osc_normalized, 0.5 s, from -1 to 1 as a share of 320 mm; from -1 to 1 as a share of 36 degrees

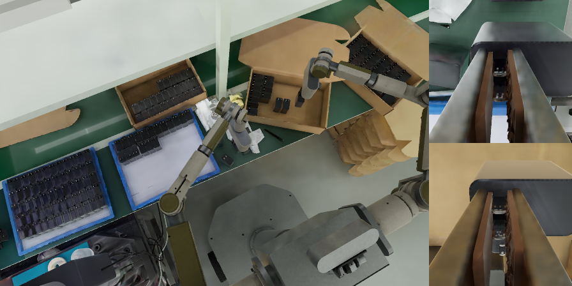R 552 -403 171, -1 1 -100, -77 63 1, 6. L 492 -25 159, 1 0 -100, -100 4 -1, 6. Camera 195 231 1389, 26 -13 -96, -46 -89 0

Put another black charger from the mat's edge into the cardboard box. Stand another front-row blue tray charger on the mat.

[-0.003, 0.003, -0.075, -0.003, 0.000, -0.018, 1.00, 0.001, 0.004, -0.072, 0.010, 0.018, 0.011, 1.00]
